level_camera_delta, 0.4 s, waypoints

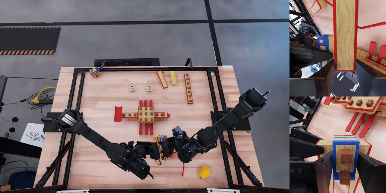R 92 873 154, -73 64 22, 66 57 49, 31. L 39 865 144, 65 58 49, -73 64 22, 31. Camera 1024, 0 91 42, 100 0 0

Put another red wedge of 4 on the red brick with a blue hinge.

R500498500499500501469 L504506504501499499469
